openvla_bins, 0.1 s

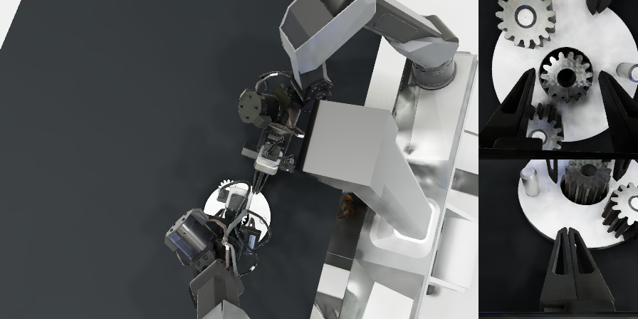R 36 61 890, -31 90 30, -94 -34 4, 0. L -6 117 872, 15 -32 93, 95 29 -5, 53. Camera 905, 0 -17 -99

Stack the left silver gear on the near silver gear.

128 128 128 128 128 128 0 128 128 121 128 128 127 146
